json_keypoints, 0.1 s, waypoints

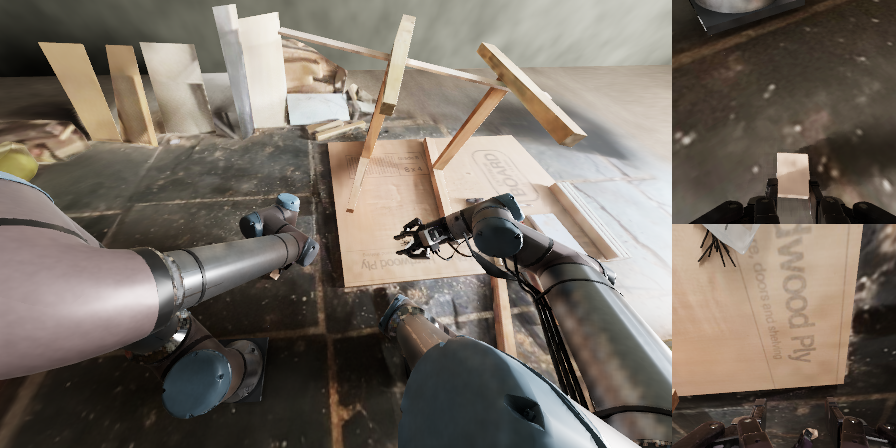R 333 -230 178, 5 64 -77, -100 9 0, 51. L 316 219 22, -44 26 -86, 51 86 0, 27. Camera 71 16 771, 51 -5 -86, -5 -100 3
{"right": {"points": [326.5, -307.2, 269.7, 368.3, -233.4, 177.6, 297.3, -227.3, 177.8]}, "left": {"points": [367.9, 187.9, 125.4, 327.6, 239.0, 21.8, 303.5, 198.1, 21.8]}}

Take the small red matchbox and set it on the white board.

{"right": {"points": [325.6, -307.1, 270.2, 368.8, -234.1, 177.9, 296.7, -227.6, 177.7]}, "left": {"points": [371.6, 176.8, 184.3, 321.3, 212.5, 80.9, 312.5, 194.6, 80.9]}}
